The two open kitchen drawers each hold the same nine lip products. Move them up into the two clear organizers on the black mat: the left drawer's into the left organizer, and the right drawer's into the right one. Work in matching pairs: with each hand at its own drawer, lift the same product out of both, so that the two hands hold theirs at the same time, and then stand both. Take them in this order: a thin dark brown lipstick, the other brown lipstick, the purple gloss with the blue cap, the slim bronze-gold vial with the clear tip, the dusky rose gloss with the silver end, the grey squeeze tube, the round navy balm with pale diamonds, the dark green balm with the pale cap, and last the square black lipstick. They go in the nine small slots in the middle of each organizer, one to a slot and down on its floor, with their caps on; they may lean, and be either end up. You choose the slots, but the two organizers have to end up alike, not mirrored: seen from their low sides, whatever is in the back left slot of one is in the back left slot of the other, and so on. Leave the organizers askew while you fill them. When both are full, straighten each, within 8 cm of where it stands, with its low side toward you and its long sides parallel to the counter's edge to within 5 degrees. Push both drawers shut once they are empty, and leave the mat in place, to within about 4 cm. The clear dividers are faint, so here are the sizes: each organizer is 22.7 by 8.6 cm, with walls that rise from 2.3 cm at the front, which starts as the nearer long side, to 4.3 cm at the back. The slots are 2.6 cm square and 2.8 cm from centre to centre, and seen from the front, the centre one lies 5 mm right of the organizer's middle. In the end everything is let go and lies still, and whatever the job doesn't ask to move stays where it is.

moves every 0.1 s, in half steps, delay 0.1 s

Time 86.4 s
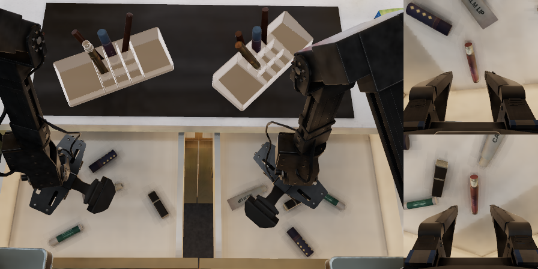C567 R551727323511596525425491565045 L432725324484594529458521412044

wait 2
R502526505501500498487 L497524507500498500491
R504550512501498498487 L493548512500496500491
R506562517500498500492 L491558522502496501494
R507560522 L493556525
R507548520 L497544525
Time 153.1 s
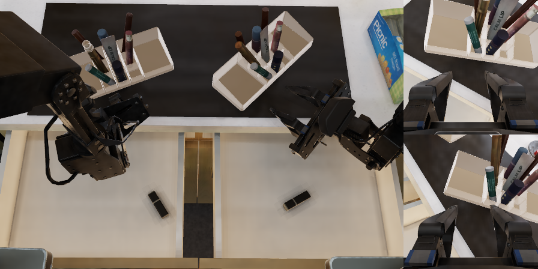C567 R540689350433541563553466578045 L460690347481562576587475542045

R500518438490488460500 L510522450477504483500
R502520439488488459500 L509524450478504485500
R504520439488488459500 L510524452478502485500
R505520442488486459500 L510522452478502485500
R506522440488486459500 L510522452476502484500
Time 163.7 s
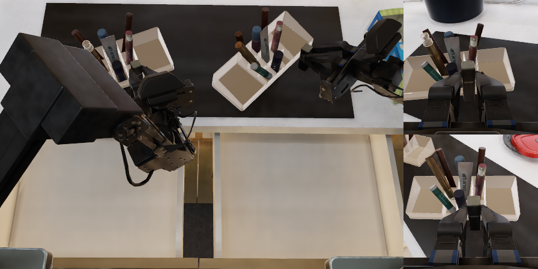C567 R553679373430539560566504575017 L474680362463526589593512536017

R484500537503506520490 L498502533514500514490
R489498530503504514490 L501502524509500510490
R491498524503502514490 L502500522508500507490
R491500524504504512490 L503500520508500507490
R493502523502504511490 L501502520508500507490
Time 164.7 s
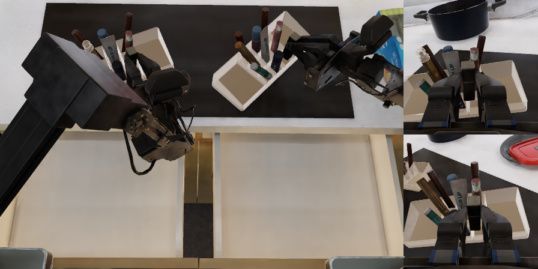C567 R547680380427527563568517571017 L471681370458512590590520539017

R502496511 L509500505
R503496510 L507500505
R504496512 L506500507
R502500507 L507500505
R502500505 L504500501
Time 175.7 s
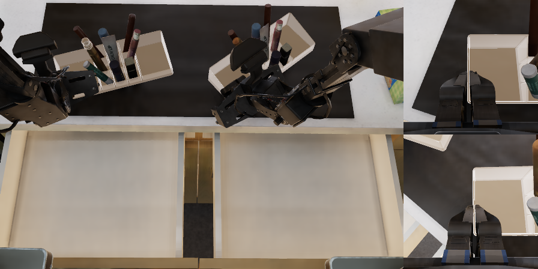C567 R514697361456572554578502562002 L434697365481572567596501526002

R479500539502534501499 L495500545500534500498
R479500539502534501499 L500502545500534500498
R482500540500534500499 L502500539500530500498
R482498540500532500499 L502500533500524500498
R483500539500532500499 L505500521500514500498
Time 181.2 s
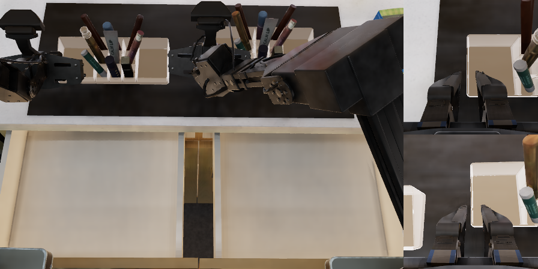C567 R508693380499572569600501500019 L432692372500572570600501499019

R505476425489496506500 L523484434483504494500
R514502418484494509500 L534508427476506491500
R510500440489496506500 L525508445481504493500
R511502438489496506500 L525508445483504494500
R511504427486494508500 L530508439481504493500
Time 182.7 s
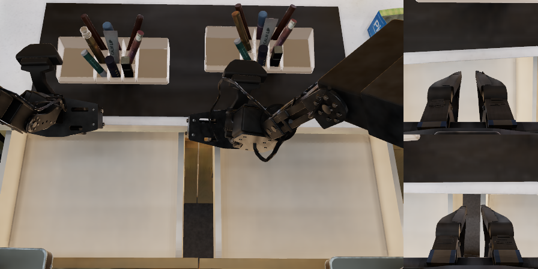C567 R513695337483588545598518503019 L450692337516592536599485493019

R513508432485494501486 L525512435481506499486
R515510422482494502486 L530512428479504498486
R516514408478494500494 L533514414477506500493
R517514406478492500500 L536514411477508500500
R517512404477494500500 L532514410475508499500
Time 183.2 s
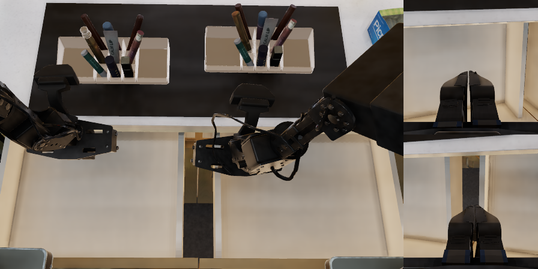C567 R514697322479592533598522502002 L457695324520595522598481493001

R519510411479494498500 L528514416477506500500
R519510411480492497500 L525516413476508501500
R517510410478492496500 L527518407475508503500
R518510419480494497500 L520520414477508504500
R521510418480494497500 L520518414477508504500
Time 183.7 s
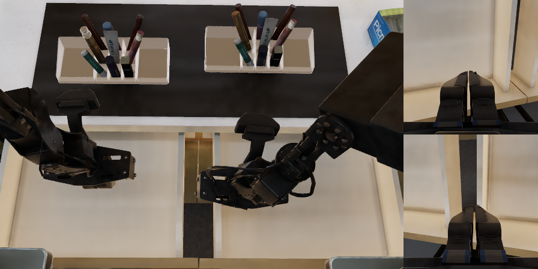C567 R516699305477596518597523501002 L466696309523597507597478493001

R521510416480494497500 L520518409475506503500
R518508425482492495500 L514516418478506502500
R521510422481492495500 L515516416477506504500
R523510417476492495500 L515516411474504505500
R527512425479492494500 L510514418477506504500
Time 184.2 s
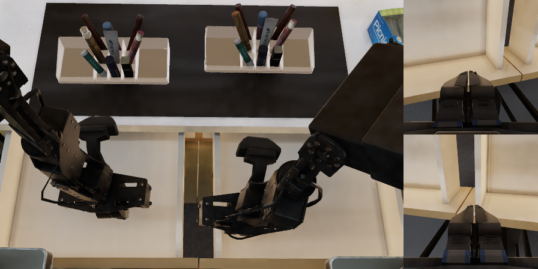C567 R516700291477597506597524499002 L472699294523597492597477494001

R529512423477490493500 L510514418477506504500
R530514417474492494500 L508516411474504505500
R531514418475492493500 L507516415476504506500
R530520422472490494500 L507518419479504505500
R526524431474490494500 L503520424481500505500
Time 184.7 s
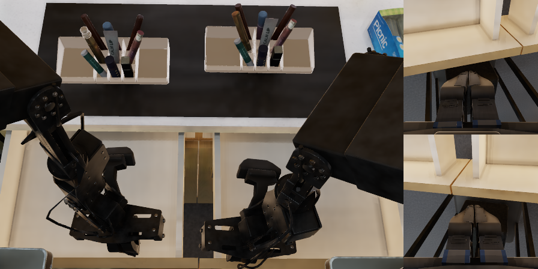C567 R517701278476597490597524498002 L477701278522595477597476495001

R525524439475492497500 L502520432485498505500
R523522447478494496500 L502516443488498504500
R516518457482496497500 L497514452490498505500
R516514470489498496500 L493510467492500505500
R517516472489498496500 L490512475494500504500
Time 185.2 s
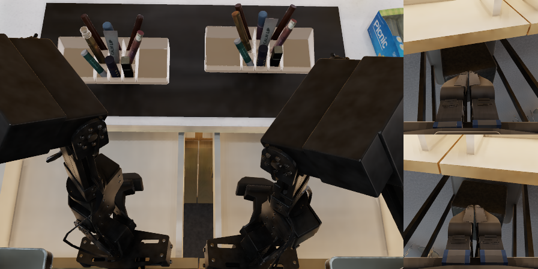C567 R518705269477594476597524500002 L480704268521593469597477497001

R519518473489498496500 L490516477494498504500
R518520475487498495500 L490516477494498504500
R517518477489500496500 L490516477494500504500
R519518477489500496500 L490516477494500504500
R519516479489500496500 L491516477495500502500
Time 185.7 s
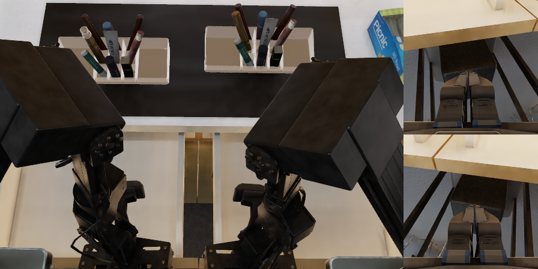C567 R518708265477592470597525500002 L480706264521592466597477498001

R518514481491500496500 L489514479494500504500
R516510485493502495500 L489510485
R518506487495502496500 L487504489
R517506489495502496500 L486504491
R520504488496502494500 L487504489
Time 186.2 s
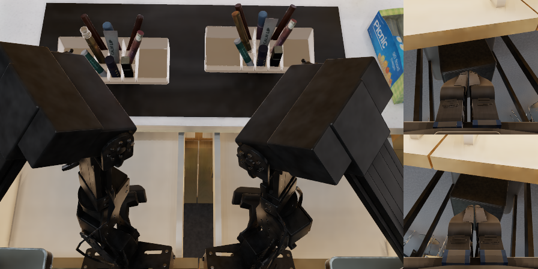C567 R518709264476591467597525500002 L481708263522591465597476498001

R518504492496502494500 L487502489
R521506489496500494500 L488502491
R515504493 L491502495
R511502494 L491500495
R508500497 L494500498
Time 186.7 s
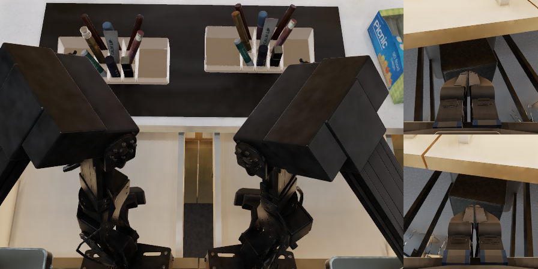C567 R519710264477591466597524499002 L480708262521591464597477499001

R506500496 L495500496
R503500497 L497500497
R503500499
hold
hold
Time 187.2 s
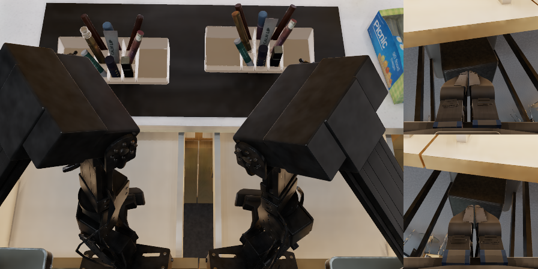C567 R520710263478591465597524499002 L479708262520591464597478499001

hold
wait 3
R500520500 L499522502
R498544499 L498544499
R495550502 L502550501
R492546505 L508546507
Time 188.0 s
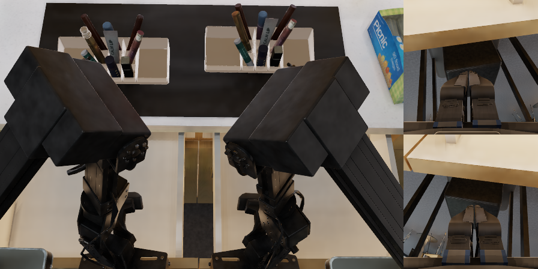C567 R522713262479591464598522500002 L478711261519591463598479498001

R490528522506502502500 L510530523505498498500
R491512535510502502500 L511514538510496497500
R491506552516504502500 L509506555517494496500
R492502561522504504500 L507504565521492495500
R490500577528508506500 L512502582528490494500
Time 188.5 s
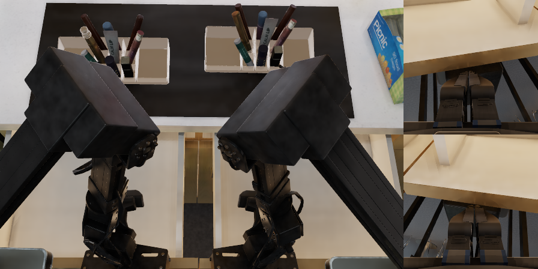C567 R522719267479593470598522500002 L478718265519593468598479497001

R487500591534510507500 L510500592532488495500
R487500606539516504500 L509500606537484497500
R489498612542518503500 L508500612539480498500
R490496582530516501500 L506500584529482498505
R490496582530516501500 L509498583530484499505
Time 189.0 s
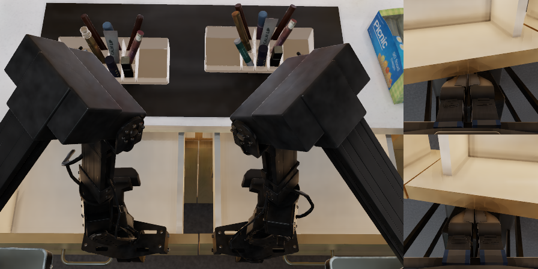C567 R523720283478597493597523502001 L477719281521597491598479495001

R490496588537512499500 L510500592537486499500
R488494577532510501500 L509498576530488499500
R485496584532514501500 L513500584530486499500
R486500593536510501500 L508504595534488500500
R485500578530510501500 L510502581529488498500
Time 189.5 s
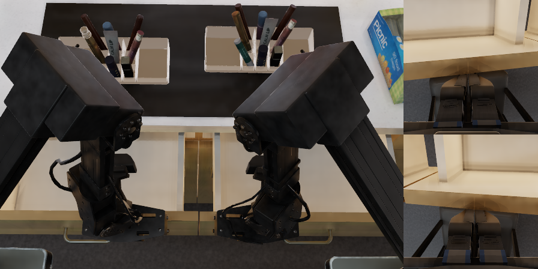C567 R524721296481597514598519502001 L476720294518598512598483495001

R488502583532510501500 L509504587530486499500
R494506588533510498500 L503508593533488502500
R490504576528508500500 L502508578527490502500
R493504581530510499500 L506506586532488501500
R494508588536508496500 L501510592535488503500
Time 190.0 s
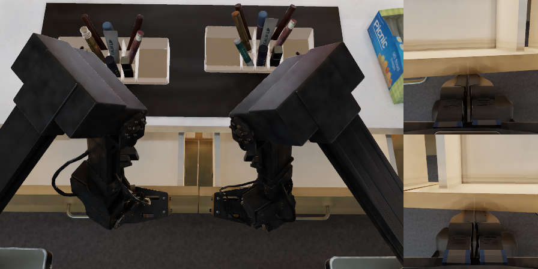C567 R524722309485594532599516501001 L476721306515594531599486496001

R496512599539508493500 L501514603539490504500
R496512606541508494500 L500518607539490504500
R498512606539508493500 L495520609538490506500
R500514607539508493500 L494518611540490507500
R500516607534508494500 L494520611536492507500
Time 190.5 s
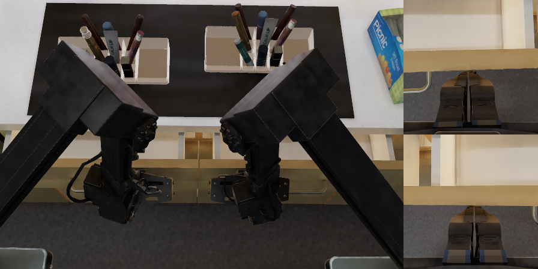C567 R526726326493584555600507503001 L475727323507584554600495495001

R501516599530506494500 L497518604528492504500
R498508578520506497500 L496510582521492502500
R495504569518504498500 L496506571516494502500
R494504560515502499500 L501504565515496501500
R493500557515502499500 L500506562513496501500
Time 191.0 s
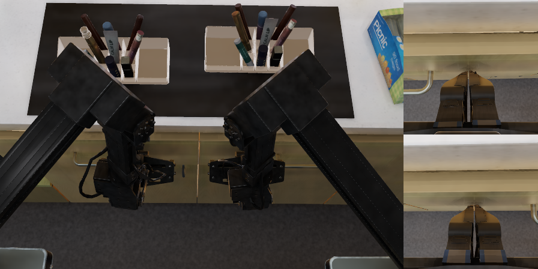C567 R527731340498575566600501502001 L474731337502576565600501497001

R494496549513504501500 L501498554511494498500
R492490548510502502500 L499494549510494497500
R492490544507502503500 L499492547507496498500
R491490541507502505500 L501490548507496498500
R490488543507502505500 L499490547508496497500
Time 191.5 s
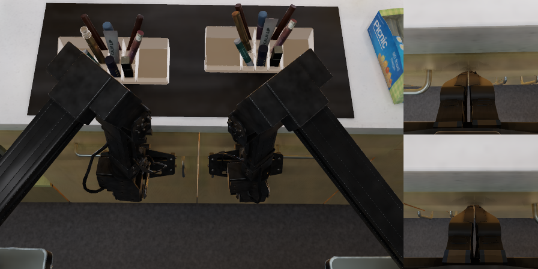C567 R528732345500573568600499502001 L474733342500574567600502497001

R490488537506502502500 L501488541508496497500
R490488537506502502500 L499490540506496496500
R489486539507502505500 L501490543506496496500
R489486539507502505500 L504488545508496497500
R491484535507502505500 L502486539508496497500
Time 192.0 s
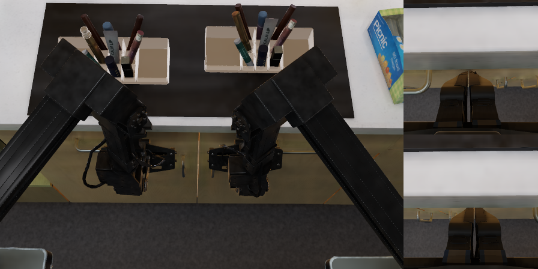C567 R528733347500574567600499501001 L474733345500574567600502497001

R490484531507502503500 L502486535508496497500
R490486526507502503500 L502486533508498497500
R490486526507502503500 L501486530507498498500
R487484527507502505500 L501488530505496498500
R490484526507502503500 L503486531506496496500
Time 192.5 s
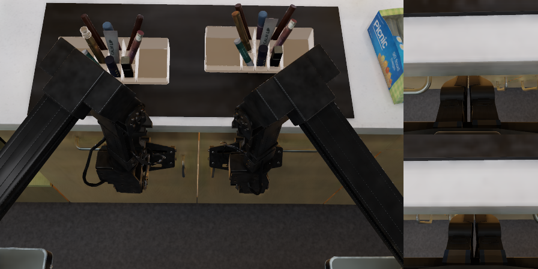C567 R528733348500574568600499501001 L474733346500574567600502497001

R489486524507500503500 L501488526506496496500
R490486520506500502500 L503488520505498498500
R493490512 L504490512
R491490512 L504490512
R494490510 L504490512
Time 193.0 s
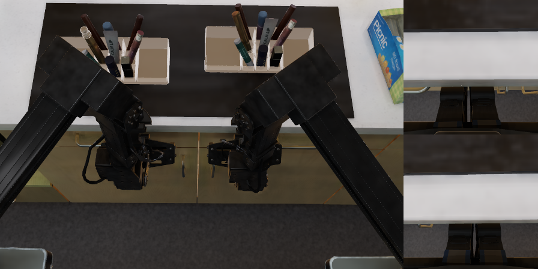C567 R527732350500573569600499501001 L473733348500573568600502498001

R494492510 L505490515
R494490510 L503490514
R492490510 L504490512
R494490510 L506490513
R492490510 L506490513
R492490510 L506490513
R492490510 L506490513
R493492508 L506490513
R494490510 L506490513
R493490508 L506490513
R492490510 L506490513
R494492510 L506490513
R492490510 L506490513
R494490510 L506490513
R498490495 L501490498
R503490480 L496488483
R509478454503500503514 L487480456503500499513
R514472430502498501514 L483472433501500498513
R511480431498496499508 L491478434498504499508
R510466418497494497521 L496464421497506501522
R522450403496496499520 L487448405497504501521
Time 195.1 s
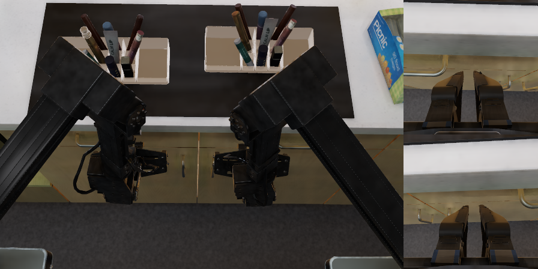C567 R531728343500570571600501499019 L469728341499571570600500501017

R522432403496496499521 L483432404497504501522
R520422415497496497511 L485422415497504501511
R515448444497498497506 L487448446497504503506
R511478466 L491478467
R511498476495498496500 L495496479
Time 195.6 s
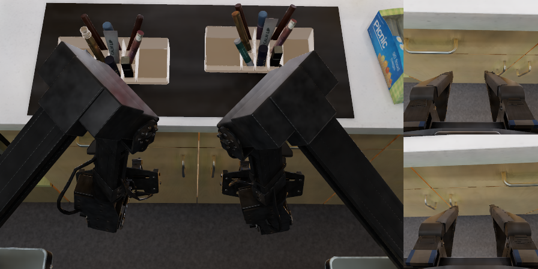C567 R533715330499570572600502500044 L467716328501571571600500499043

R510500480495498496500 L495500481
R510500480 L496500481
R507502481 L494500483
R506502485 L498502484
R502502488 L499500491
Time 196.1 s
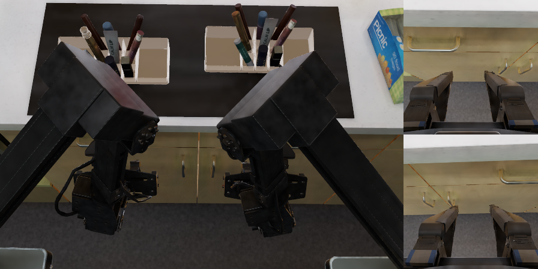C567 R534714329499571571600501500044 L466715327500571570600501499043

R502502494 L500500494
hold
hold
hold
hold
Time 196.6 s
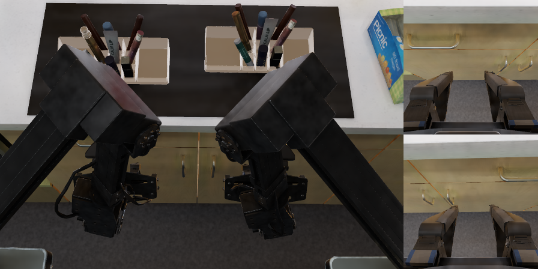C567 R534714327499571570600500501044 L466715325500572570600501498043

hold
hold
hold
hold
hold
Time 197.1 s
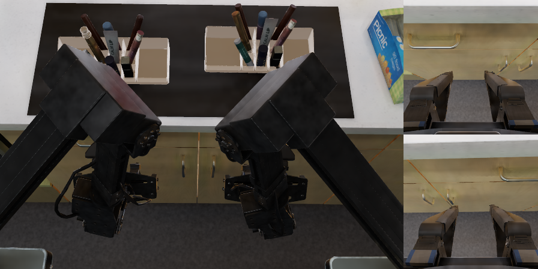C567 R534714327499571570600500501044 L466715325500572570600501498043

hold
hold
hold
hold
hold
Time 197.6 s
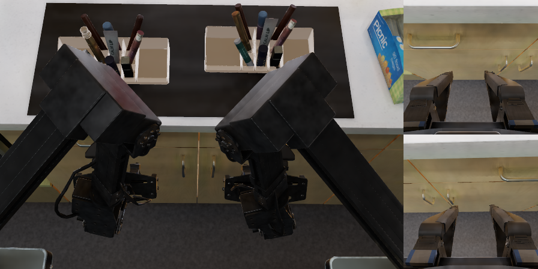C567 R534714327499571570600500501044 L466715325500572570600501499043

done
